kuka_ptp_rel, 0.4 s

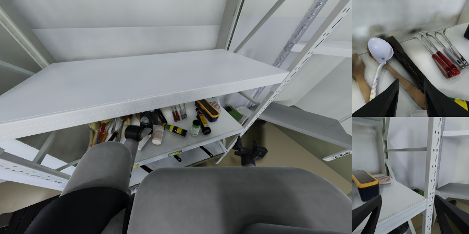R joints 59 29 17 -136 17 -27 16, 349 -330 129, 93 -32 18, -33 -94 0, 73. L joints 23 26 5 -146 22 48 4, 524 196 161, 91 -13 -40, -14 -99 0, 34. Torso joints 634. Base. Camera 65 59 597, 70 -1 -72, -1 -100 0

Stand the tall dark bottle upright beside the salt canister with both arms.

R: GRIP(73.9)
L: GRIP(35.1)
SET_base({forward 1.5, left -4.4, turn_left -2.21})
